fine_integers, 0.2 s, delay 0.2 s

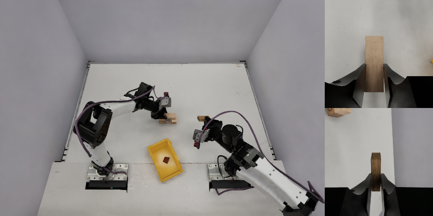R 215 -189 169, 75 55 -37, 50 -9 86, 15. L 287 12 93, -4 -85 -53, -100 4 2, 30. Camera -169 29 963, 50 0 -87, 0 -100 0
21455,-18882,16949,14484,18773,15464,1467,28730,1174,9302,15752,-16227,8499,2971

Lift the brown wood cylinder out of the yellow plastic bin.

21454,-18978,16921,14573,18751,15404,0,29117,893,8270,15860,-16320,8536,0
